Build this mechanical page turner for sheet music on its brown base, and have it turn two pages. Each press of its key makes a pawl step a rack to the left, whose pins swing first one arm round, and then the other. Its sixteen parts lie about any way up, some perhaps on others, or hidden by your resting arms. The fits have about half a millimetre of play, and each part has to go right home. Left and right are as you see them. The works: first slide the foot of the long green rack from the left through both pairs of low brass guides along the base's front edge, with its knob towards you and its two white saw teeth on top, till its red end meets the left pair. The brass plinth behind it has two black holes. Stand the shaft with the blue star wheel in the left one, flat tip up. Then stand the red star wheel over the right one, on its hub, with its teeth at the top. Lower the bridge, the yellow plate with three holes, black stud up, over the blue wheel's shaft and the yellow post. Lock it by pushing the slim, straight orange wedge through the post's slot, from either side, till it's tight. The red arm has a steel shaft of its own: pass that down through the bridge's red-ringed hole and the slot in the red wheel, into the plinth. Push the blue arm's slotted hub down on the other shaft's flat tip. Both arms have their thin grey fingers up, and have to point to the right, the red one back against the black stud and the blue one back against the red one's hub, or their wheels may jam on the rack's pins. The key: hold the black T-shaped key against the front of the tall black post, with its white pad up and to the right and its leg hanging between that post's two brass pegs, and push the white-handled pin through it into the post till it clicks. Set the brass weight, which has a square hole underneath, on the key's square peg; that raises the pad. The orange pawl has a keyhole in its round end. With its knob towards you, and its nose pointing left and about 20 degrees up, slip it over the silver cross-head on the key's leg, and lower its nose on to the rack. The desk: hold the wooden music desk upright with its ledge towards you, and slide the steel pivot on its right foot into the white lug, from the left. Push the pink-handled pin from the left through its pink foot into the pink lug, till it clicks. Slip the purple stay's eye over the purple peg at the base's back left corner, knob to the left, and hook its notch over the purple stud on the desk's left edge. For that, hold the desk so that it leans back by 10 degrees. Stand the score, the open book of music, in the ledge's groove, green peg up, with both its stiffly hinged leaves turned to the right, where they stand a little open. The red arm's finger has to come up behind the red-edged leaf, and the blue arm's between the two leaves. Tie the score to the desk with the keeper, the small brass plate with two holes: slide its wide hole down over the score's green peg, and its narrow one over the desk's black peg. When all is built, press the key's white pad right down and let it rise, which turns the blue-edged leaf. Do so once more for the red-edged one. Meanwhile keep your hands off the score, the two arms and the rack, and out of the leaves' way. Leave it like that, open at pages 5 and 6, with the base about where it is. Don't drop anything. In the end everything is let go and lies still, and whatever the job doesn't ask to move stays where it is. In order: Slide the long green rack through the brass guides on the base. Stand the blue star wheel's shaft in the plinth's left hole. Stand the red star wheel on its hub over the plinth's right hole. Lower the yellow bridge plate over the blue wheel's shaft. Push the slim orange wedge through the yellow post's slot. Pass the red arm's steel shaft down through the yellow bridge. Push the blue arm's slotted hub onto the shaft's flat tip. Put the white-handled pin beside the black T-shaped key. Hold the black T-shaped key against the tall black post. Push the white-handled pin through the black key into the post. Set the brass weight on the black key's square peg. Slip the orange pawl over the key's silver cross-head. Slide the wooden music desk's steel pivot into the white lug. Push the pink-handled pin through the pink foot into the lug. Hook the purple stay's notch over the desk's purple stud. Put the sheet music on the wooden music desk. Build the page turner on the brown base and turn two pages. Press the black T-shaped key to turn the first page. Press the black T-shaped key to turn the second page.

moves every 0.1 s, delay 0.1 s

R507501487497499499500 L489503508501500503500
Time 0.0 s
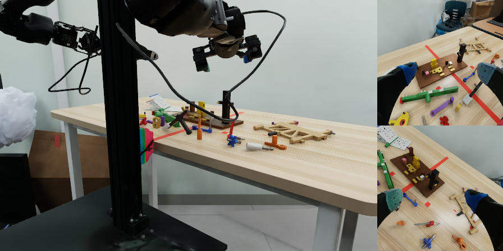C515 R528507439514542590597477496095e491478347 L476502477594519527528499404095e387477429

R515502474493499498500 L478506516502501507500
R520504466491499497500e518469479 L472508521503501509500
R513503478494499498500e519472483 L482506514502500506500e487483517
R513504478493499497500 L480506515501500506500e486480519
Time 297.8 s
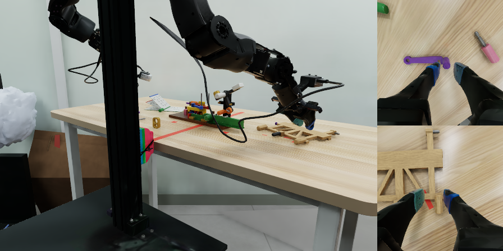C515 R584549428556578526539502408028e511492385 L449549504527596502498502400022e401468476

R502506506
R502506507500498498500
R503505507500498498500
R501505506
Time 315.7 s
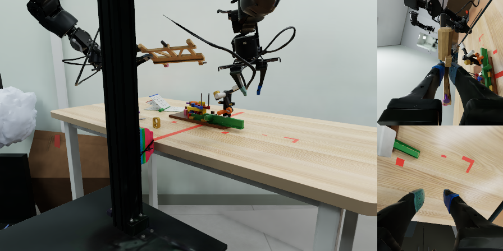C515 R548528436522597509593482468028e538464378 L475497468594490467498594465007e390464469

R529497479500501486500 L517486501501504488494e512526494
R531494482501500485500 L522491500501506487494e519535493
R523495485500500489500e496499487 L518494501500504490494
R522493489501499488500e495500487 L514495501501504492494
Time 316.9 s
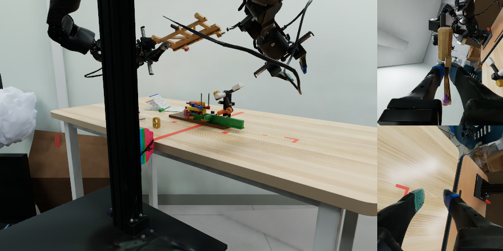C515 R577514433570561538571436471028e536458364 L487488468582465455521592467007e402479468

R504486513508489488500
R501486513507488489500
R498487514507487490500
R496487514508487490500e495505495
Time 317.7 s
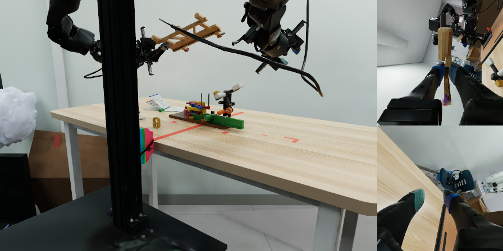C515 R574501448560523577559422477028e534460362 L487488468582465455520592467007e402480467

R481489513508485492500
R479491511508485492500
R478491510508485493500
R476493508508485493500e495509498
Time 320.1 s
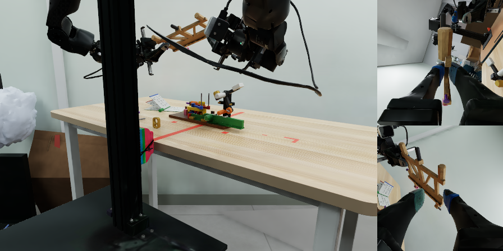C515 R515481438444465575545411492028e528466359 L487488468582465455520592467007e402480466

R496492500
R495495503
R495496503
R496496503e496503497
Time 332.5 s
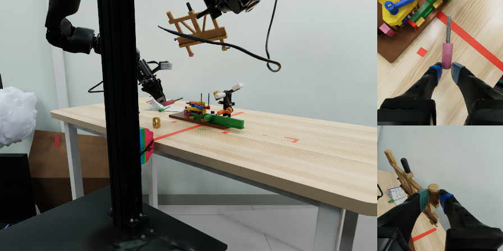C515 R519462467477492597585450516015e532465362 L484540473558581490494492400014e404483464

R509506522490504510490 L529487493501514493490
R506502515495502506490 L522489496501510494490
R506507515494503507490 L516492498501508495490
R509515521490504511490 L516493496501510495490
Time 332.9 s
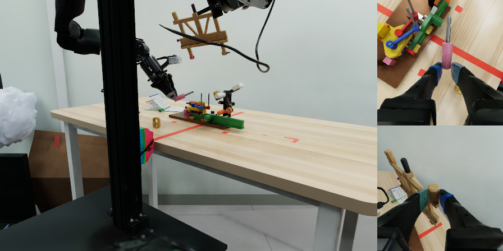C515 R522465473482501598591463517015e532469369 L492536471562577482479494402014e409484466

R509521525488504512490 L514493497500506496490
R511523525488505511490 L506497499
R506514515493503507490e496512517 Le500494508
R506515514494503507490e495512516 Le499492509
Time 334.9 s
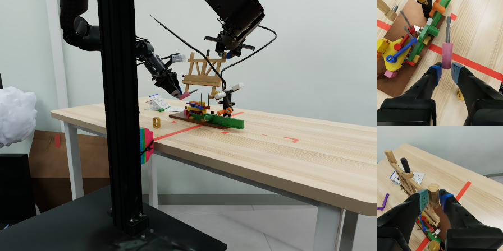C515 R532501496490546588598520500015e528480396 L495535470563574478473495404014e411481472

R499506503499500501490
R500506503499500501490
R500503503
R499499503
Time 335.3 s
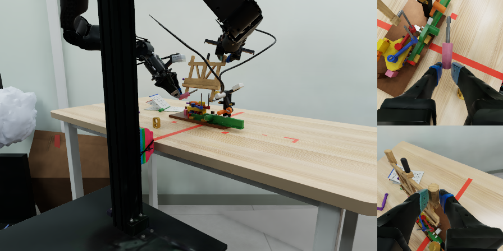C515 R532505496490549587597523498015e527480397 L495535469563575478473495404014e412480473

R499497502
R498497502
R498498502
R499498502
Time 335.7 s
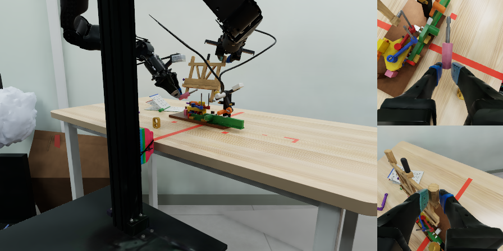C515 R532505496490548587597523498015e527480398 L495535470563574478473495404014e412480473

R499498501
hold
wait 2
R499507498
R498514495
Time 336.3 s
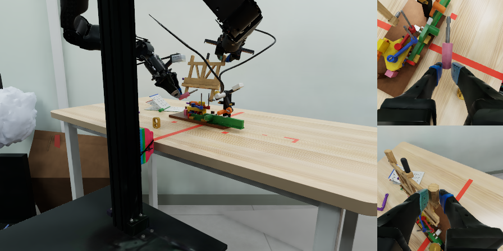C515 R532504497490547588598522499015e527480398 L495535470563574478473495404014e412480473

R496517495
R494519495
R494516496500499501490
R494515496
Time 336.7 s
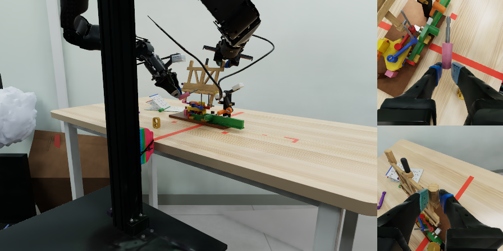C515 R531509495490547588598522499015e526482396 L495535470563574478473495404014e412480473

R496514496
R496513496
R496511497
R497507498
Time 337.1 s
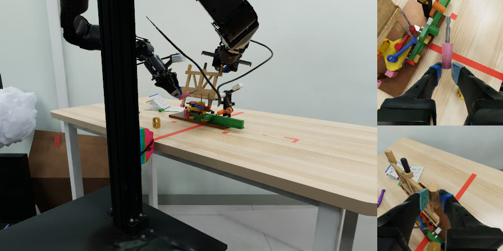C515 R529514494489547588597522500015e525483396 L495535470563574478473495404014e412480473

R497506499
R497507499
R496508498
R497510497
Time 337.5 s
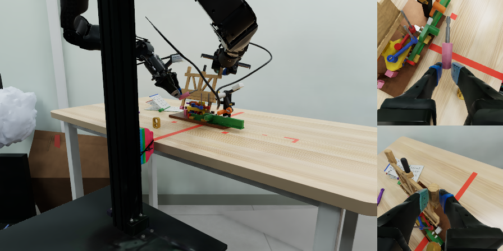C515 R529516494489546588597522500015e524483396 L495535470563574478473495404014e412480473

R498506498
R498503499
R498501499
R498501499
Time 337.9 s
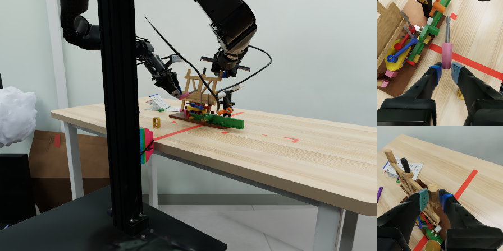C515 R529518493489547588597523500015e524484395 L495535470563574478473495404014e412480473

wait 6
R502500500500501500490
R504500500499502501490
R504499499
R503499498
R503500498
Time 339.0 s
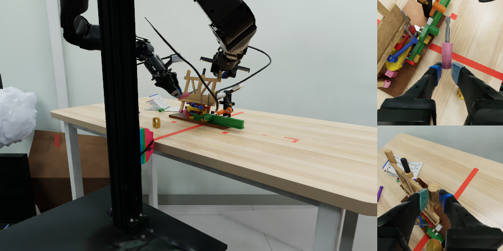C515 R528518493489548587597523500015e524484395 L495535470563574478473495404014e412480473

R503501498
R504499499
R504497501
R505499501500500500490
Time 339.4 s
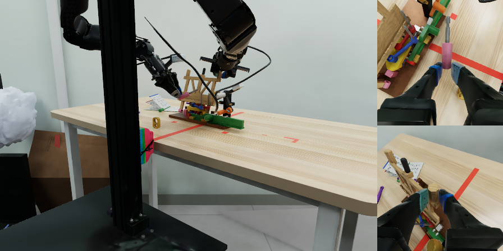C515 R528518493489548587597523499015e524484395 L495535470563574478473495404014e412480473

R505502501
R504503500
R503504497
R501503497
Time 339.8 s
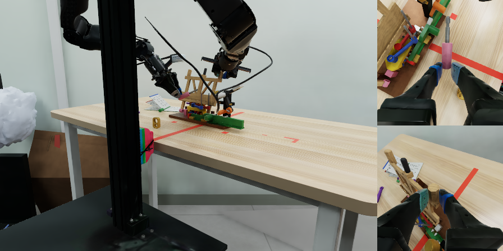C515 R529518493489547587597524500015e524484395 L495535470563574478473495404014e412480473

R502500498
R503500499
R504499500
R505500497
R505500494
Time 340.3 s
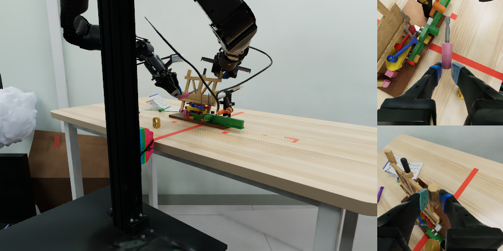C515 R529518493488547587597524500015e524484395 L495535470563574478473495404014e412480473

R507500493
R506499493
R503500496
R503500498
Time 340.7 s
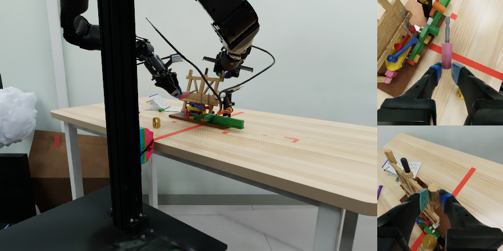C515 R531518491489548587597523500015e525483393 L495535470563574478473495404014e412480473

hold
hold
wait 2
L496505514506503501490
L491510528511505501490
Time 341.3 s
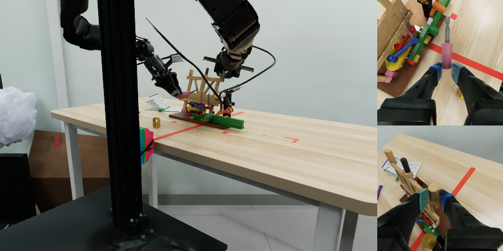C515 R531518491489547587597523499015e525483393 L495535470563575479472496404014e412480473

L489512534512505502490
L487512533511504503490
L487511533511504502490
L485512535511505503490
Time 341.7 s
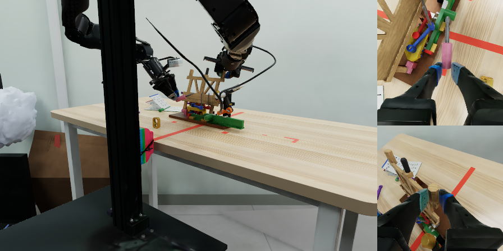C515 R531518491489547587597523499015e525483393 L492539483561578487465511407014e412478475

L489508523506503502490e503489510
L489505523506502502490e501488510
L485506529509504502490
L481508535511504502490
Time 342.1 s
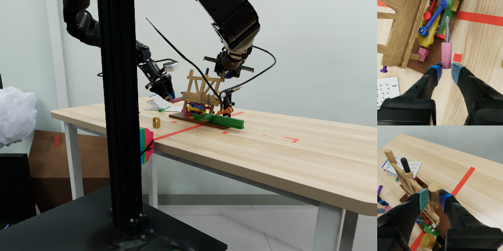C515 R531518491489547587597523499015e525483393 L487541493559580492460520411014e413474478

L486506522507502502490
L487506522507503502490
L486507528510505502490
L482508534511504503490
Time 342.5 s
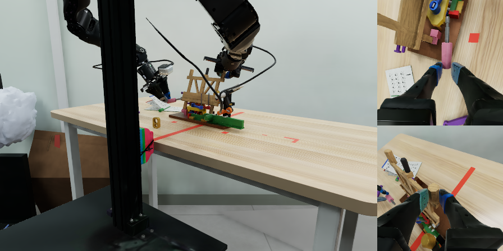C515 R531518491489547587597523499015e525483393 L481544505557582500453532418015e413472480

L489505519506502502490
L496508517507502502490
L501511516509505501490
L502511517509504501490
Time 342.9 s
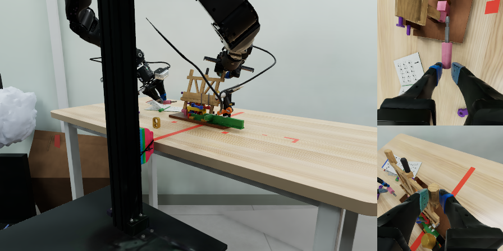C515 R531518491489547587597523499015e525483393 L478547512555583506449539423015e415472481

L501509514507503502490
L501506508504502501490
L503505505504502501490
L504506504506502501490
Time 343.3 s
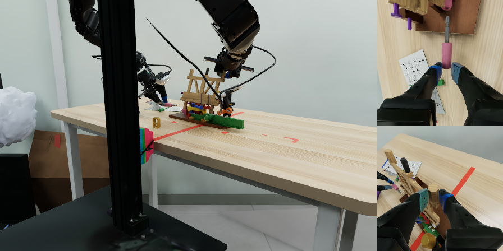C515 R531518491489547587597523499015e525483393 L478550517554583511446545429015e419474481

L506506502506502501490e506509495
L505506502505502501490e506509494
L504507502503501501490
L503508501504502502490
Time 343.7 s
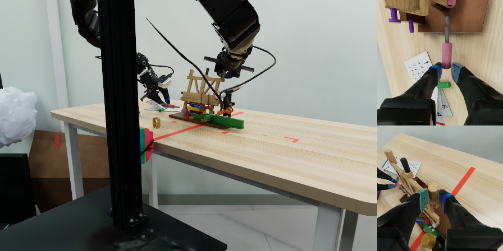C515 R531518491489547587597523499015e525483393 L481551519554583516443550435015e421475480

L503506500503502501490
L501504499
L499503499
L500502499
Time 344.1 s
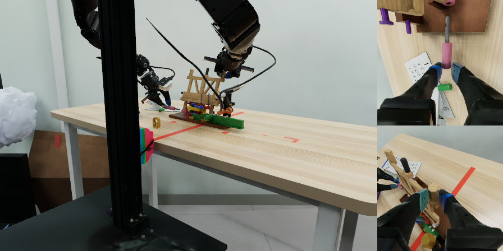C515 R531518491489547587597523499015e525483393 L481552520554583517442551437015e423476480

L500502498
L500501498
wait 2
L501501499
L503501498
L504500496
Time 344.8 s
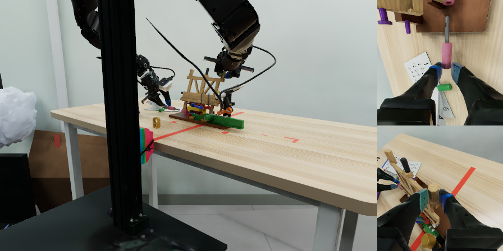C515 R531518491489547587597523499015e525483393 L482553519553583517441551437015e423477480

L504499496
L504500495
L504501495
L504501494
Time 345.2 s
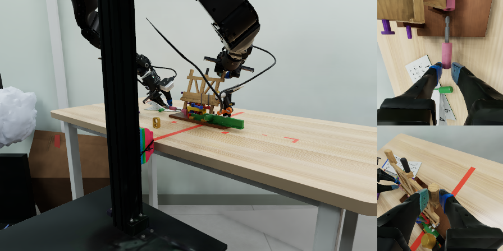C515 R531518491489547587597523499015e525483393 L483553519553583518441552438015e424477479

L505501493
L505500493
L505500494
L505500494
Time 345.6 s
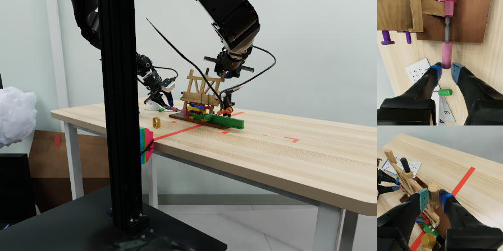C515 R531518491489548587597523499015e525483393 L485553517553583518440552438015e424477479

L504501494
L505500493
L506500492
L507498490498501498490
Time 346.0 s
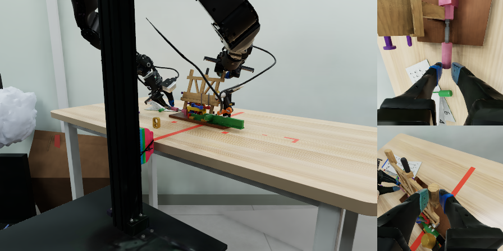C515 R531518491489548587597523499015e525483393 L485553516552583519440552438015e424477479

L506498492
L506499493
L507500492
L507499492
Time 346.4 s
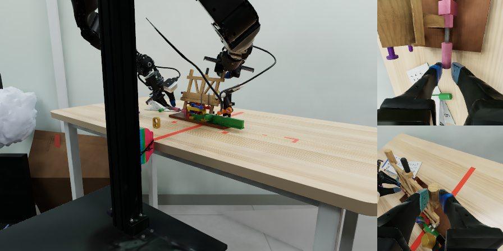C515 R531518491489547587597523500015e525483393 L487553515553583519440552439015e424478479

L507499492
L507499491
L509499490
L510499489
